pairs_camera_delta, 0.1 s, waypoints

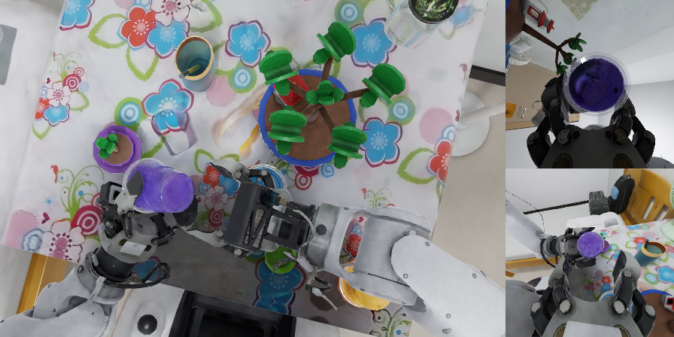R -66 38 627, -94 -26 23, 30 -94 18, 85. L -119 28 660, 59 -77 -25, -68 -32 -66, 77. Camera 849, 2 -6 -100

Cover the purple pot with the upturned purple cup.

R: position x=+0 y=+0 z=+0 rotation rx=-0.3 ry=+0.3 rz=-0.2 grip=+1 | L: position x=+1 y=-4 z=-5 rotation rx=-3.2 ry=+6.8 rz=-1.3 grip=-7
